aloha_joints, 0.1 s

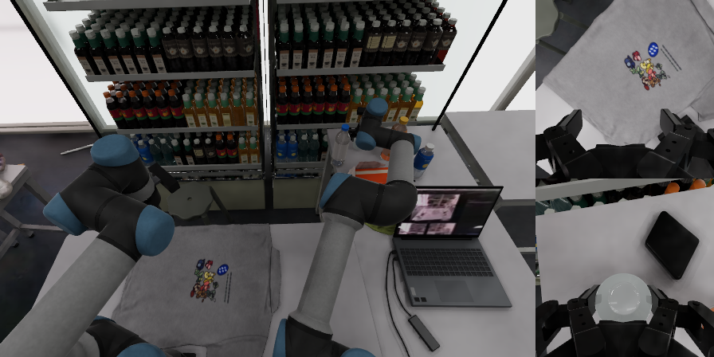R joints -202 -22 34 -124 -85 -13, 951 -457 66, 37 -4 -93, -13 -99 -1, 53. L joints -203 -117 116 -89 -89 18, 329 260 323, 1 1 -100, -66 -75 -1, 85. Camera -54 -59 987, 64 3 -77, 2 -100 -2
[-3.544, -2.046, 2.018, -1.549, -1.555, 0.317, 1.00, -3.522, -0.381, 0.594, -2.156, -1.475, -0.229, 0.62]

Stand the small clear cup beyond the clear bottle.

[-3.544, -2.046, 2.018, -1.549, -1.555, 0.317, 1.00, -3.528, -0.401, 0.633, -2.181, -1.480, -0.216, 0.15]
